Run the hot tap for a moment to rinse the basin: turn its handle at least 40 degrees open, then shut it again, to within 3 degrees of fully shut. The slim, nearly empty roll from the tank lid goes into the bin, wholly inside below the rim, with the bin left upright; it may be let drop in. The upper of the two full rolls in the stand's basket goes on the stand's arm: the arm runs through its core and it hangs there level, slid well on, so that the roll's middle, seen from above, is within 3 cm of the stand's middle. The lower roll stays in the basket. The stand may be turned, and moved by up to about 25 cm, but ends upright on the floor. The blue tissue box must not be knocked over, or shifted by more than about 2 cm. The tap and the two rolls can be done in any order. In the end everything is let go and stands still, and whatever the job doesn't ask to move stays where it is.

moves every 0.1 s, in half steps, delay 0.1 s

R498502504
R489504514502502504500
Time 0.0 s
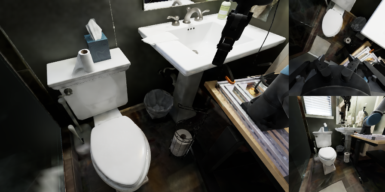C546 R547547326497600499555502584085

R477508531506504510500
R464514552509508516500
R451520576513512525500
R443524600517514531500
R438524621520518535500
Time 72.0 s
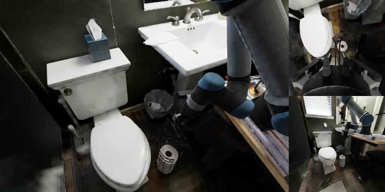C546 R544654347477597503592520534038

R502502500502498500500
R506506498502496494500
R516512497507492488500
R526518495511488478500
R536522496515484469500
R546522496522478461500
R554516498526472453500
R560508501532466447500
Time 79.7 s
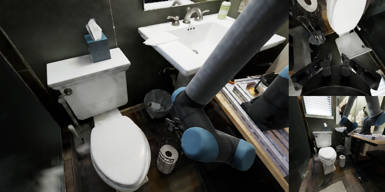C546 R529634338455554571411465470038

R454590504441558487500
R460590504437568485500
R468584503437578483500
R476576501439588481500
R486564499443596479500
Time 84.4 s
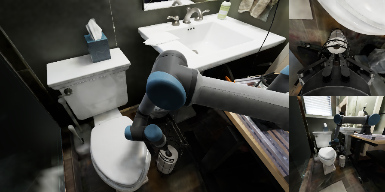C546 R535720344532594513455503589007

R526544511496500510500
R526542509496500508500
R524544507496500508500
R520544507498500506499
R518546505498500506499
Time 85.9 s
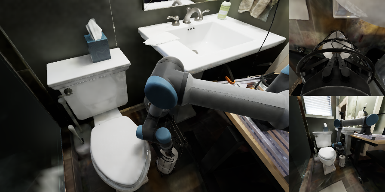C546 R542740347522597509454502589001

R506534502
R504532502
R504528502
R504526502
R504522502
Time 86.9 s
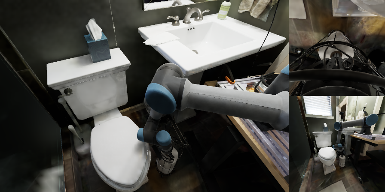C546 R543748347522597509454502589001

R502512500
R502512500
R502510500
R502510500
R504508500
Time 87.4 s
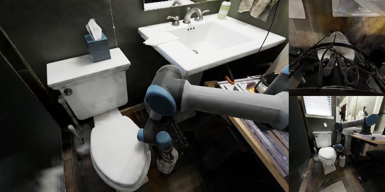C546 R543750347522597509454502589001

R504508500
R504508500
R502508502
R502508502
R502508502
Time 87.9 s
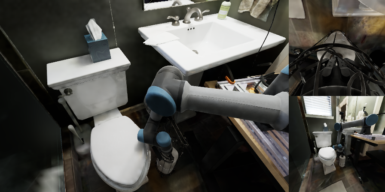C546 R543752347522597509454502589001

R502508500
R502508500
R502506500
R502504500
hold
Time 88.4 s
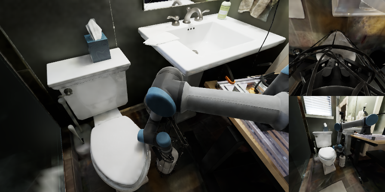C546 R543753347522597509454502589001

hold
hold
R502500500500502502539
R502500500500500502539
R502500500500500502539
R500500500500500502539
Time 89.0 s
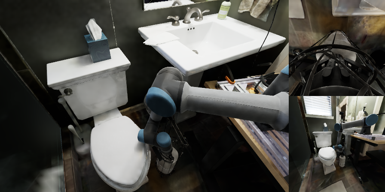C546 R543753347522597509454502589004

R498498500500500500533
R496498500500500500533
R496498500500500500532
R496498502500500500532
R496498502500500500531
R496500502500500500531
R496500500500500500531
R496500500500500502531
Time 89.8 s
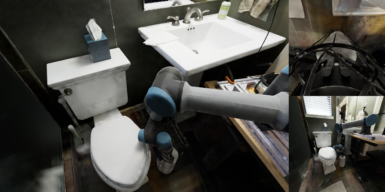C546 R543753347522597509454502589009

R498500500500500502531
R498500500500500502531
R498500500500500500531
R500500500500500500531
R500500500500500500531
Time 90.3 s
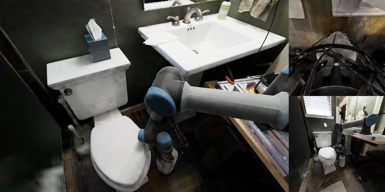C546 R543753347521597509454502589009

R500488500500500500531
R500476500500500500531
R500464500500500500531
R500456500500500498530
R502452500500500498530
R502450500500500498530
R504448500500500498530
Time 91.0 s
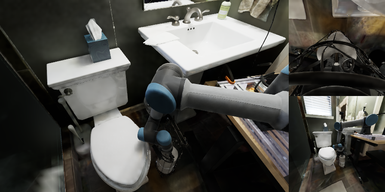C546 R543748347521597509454502589010

R504458500500500498530
R504458498502500498530
R502458498502500498530
R502456498502500498530
R502452498500500498530
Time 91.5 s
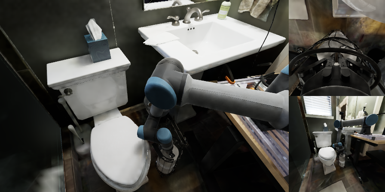C546 R543742347522597509454502589011

R502450500500500498530
R504448500500500498530
R504448500500500498530
R504458498500500498530
R504458498500500496530
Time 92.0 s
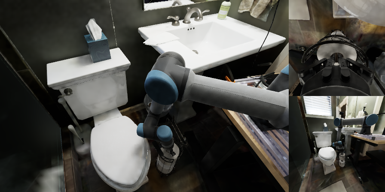C546 R542735347522597509454502589011

R502458498500500496530
R502454498502500496530
R502452498502500496530
R502450498502500496530
R502448498502500496530
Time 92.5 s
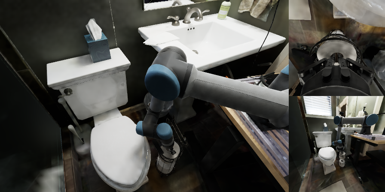C546 R542729347523597510455502589011

R502448498500500496530
R502458498500500496530
R502458498500500496530
R500458498502500496529
R500454498502500494529
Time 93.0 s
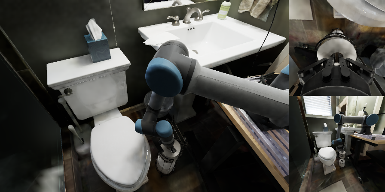C546 R542722347524596510455502589011

R500452498502500494529
R500450498502500494529
R500448498502500494529
R500448498502500494529
R500458498502500494529
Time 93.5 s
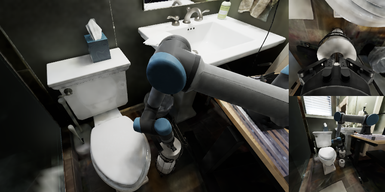C546 R541715347526596511455502589011

R500458498502500494529
R500458498502500494529
R500454498502500492529
R498452498502500492529
R498450496502500492529
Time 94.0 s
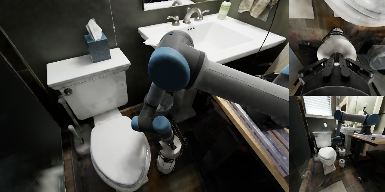C546 R541709346529595512455502589011

R498448496502500492529
R498448496502500490529
R500458498502500492529
R496460496502500492529
R492460496502500492529
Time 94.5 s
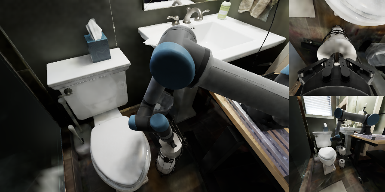C546 R540702346532594513455503589011

R488458495502498492529
R484454493502498492529
R482452493504498492529
R482452493504500492529
R482452493504500492529
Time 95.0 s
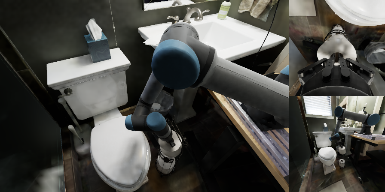C546 R539696345536592514455504589011

R486462495502500494529
R480466493502500494529
R476470491502500494529
R470470489502500494529
R467470486502500494529
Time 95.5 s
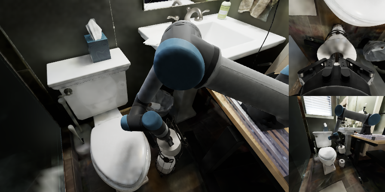C546 R536691344538591515455504589011

R463470484502500494529
R463470484502500494529
R463470484502500494529
R467474484502500494529
R469476485502500494529
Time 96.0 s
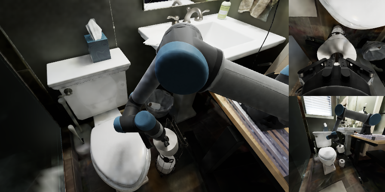C546 R530686342540590516455504589011

R469476485502500494528
R469476485502500492528
R469476485502500492528
R469476485502500492528
R469476485502498492528
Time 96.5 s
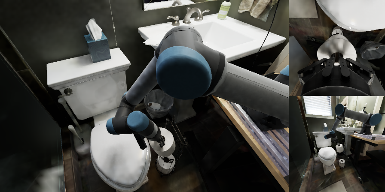C546 R524682340542589517456504590011

R469476483502498492528
R471478485502498492528
R481486487502500492528
R488492491502500494528
R496498496502500496528
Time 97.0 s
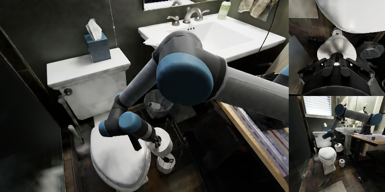C546 R519678337545588518455504589012

R502500498500500496528
R504502498500500496528
R506504498500500496528
R506504498500500498528
R504504500500500498528
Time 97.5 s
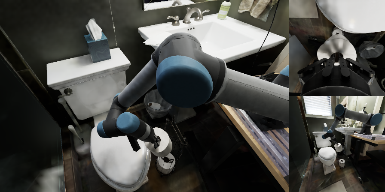C546 R518678337546587519456504590012

R502502500500500500528
R502500500500500500528
R500500500500500500528
R500500500500500500528
R502498496500496500528
R507496482500484498528
R516494463498466494528
R527488439498444490528
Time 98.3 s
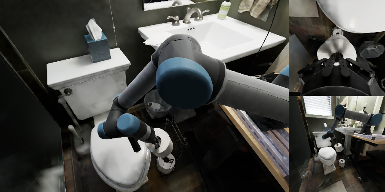C546 R519678336547586520454505588012

R540482416497420484528
R551474396497398478528
R563468381497380472528
R574460369500366466528
R582454364502356458528
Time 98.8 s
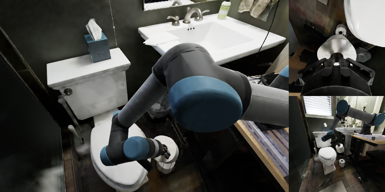C546 R526676323542582538422512561012

R590450364506348454528
R594444366510346450528
R598440370514346447528
R598438378518350447528
R595438388522358447528
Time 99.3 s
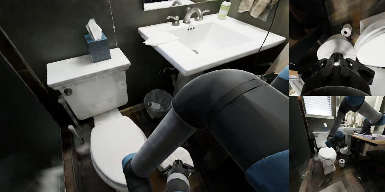C546 R540670303520572566407534490012

R591440400526368451528
R582442412526382455528
R571448425526398463528
R559456439523418471528
R542466456517440479528
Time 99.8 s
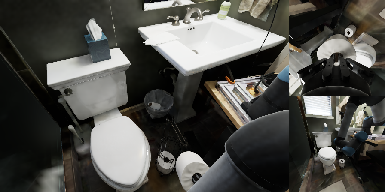C546 R554662289488562578442559444012

R527476471511462486528
R515484483506478492528
R506488490502488498528
R500492494500494500528
R498494496500498502528
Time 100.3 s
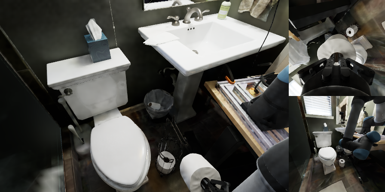C546 R558659285476558578460567438012

R498494496500500502528
R498494496500500502528
R498496498500500500528
R498496498500500500528
R498498498500500500528
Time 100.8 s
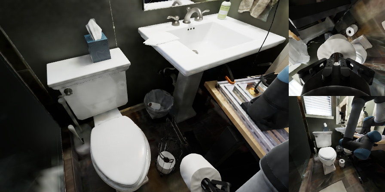C546 R558658284475558578460567437012

R498500500500500500528
R500500504504494496528
R505496516519476485528
R513488531537454472528
R518480545556434456528
R522474551570422447528
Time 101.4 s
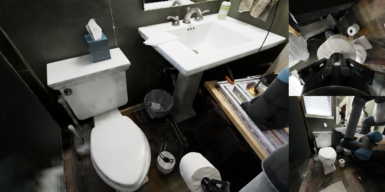C546 R558657286471554579468572439012

R522472547575422445528
R518476537564436453528
R515486527546456466528
R509494516529474479528
R507500512517486489528
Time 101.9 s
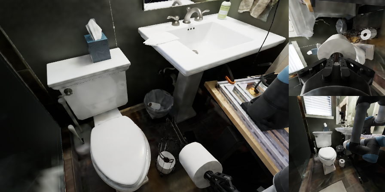C546 R560652291454537581507592461012

R506504508508492494528
R506504506504496496528
R506506506502498498528
R506506506502500498528
R504504504502500498528
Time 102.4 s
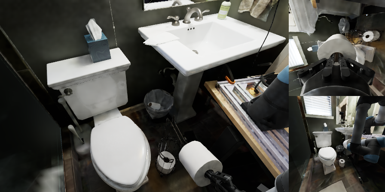C546 R561652292451535580512593466012

R502504502502500500528
R500502502500500500528
R500500500500500500528
R498498498500500500528
R498498498500500500528
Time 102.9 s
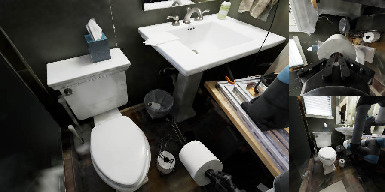C546 R561653293451534580512594467013

R494500510500500500528
R489502522500500502528
R487504531500502502528
R486504533502502502527
R484506535504502502527
R484508537504500502527
R484512541506500502527
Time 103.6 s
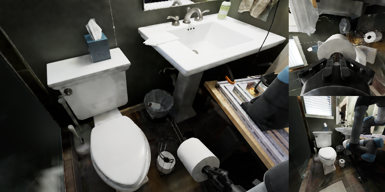C546 R560653297451533581511594468013

R486512537506500502527
R486514539508500504527
R486516539508500504527
R486518541510500504527
R488516538510500502527
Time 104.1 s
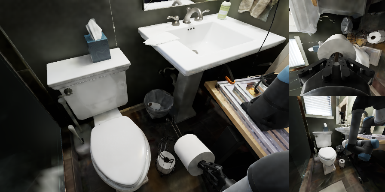C546 R557655302451530582510595471013

R486516537510500502527
R486516539510500502527
R486516539510500504527
R486516537508500504527
R488514536508500504527
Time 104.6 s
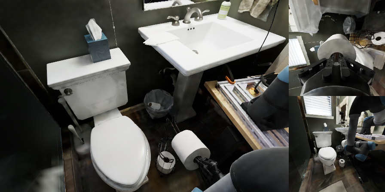C546 R555658308450525583508597476013

R488514534508500502527
R491512532508500502527
R491512528508500502527
R491510526506500502527
R491510524506500502527
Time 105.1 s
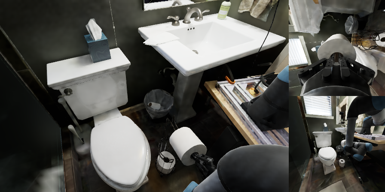C546 R554659313450521584507598480013

R493508520504502502527
R493508518504502502527
R493506516504502502527
R493506514504500502527
R493506514504500502527
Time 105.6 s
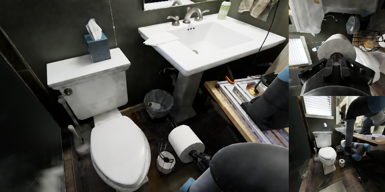C546 R553661316450518585506598483013

R495506512504500502527
R495506512502500502527
R496506510502500502527
R496504510502500502527
R496504508502500500527
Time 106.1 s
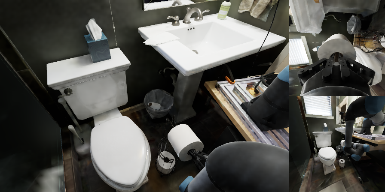C546 R552661317450516585505599484013

R496504508502500500527
R496504508502500500527
R496504508502500502527
R496504508502500502527
R496504508502500502527
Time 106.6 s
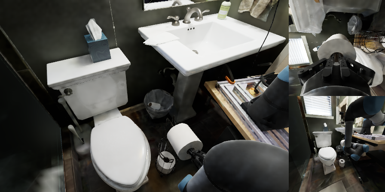C546 R552662318450515585505599486013

R496504508502500502527
R496504508502500502527
R496504508502500500527
R498504506502500500527
R498502504502500500527
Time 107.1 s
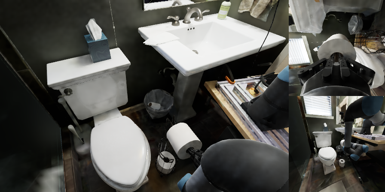C546 R551662320449514585504599487013

R498502502500500500527
R498502502500502500527
R498502500500502500527
R498500500500502502527
R500500500500500500527
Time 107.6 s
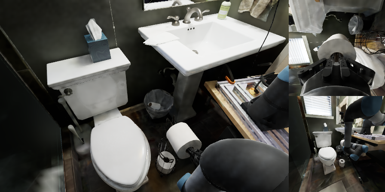C546 R551662320450513585504599487013

R500500500500500500527
R500500500500500500527
R500500500500500500527
R500500500500500500527
R500500500500500500487
